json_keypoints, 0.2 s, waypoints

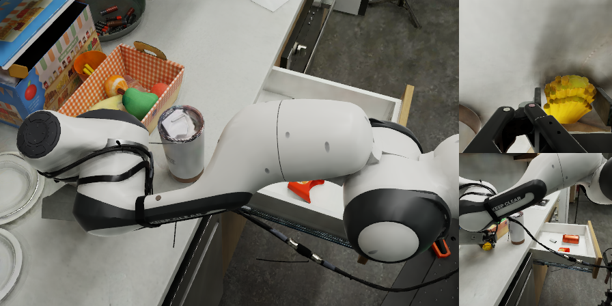R 767 255 210, 16 -30 -94, 86 52 -2, 59. Camera 274 493 1041, 35 -44 -83, -79 -62 0
{"arm": {"points": [748.3, 290.4, 323.5, 733.3, 234.2, 211.3, 800.7, 275.0, 209.6]}}

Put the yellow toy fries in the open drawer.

{"arm": {"points": [754.5, 288.9, 322.3, 755.1, 240.1, 209.9, 798.2, 266.1, 210.1]}}
